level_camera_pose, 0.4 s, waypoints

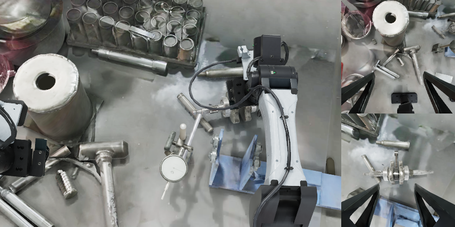R 189 942 464, -6 94 34, 99 0 17, 73. L -292 781 266, 6 89 44, 99 -1 -10, 98. Camera 1088, 0 92 40, 100 0 0
R547736366494594534599500517073 L427695317506589544599499490098

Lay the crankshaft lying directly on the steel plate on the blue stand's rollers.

R546744368493594534598500519072
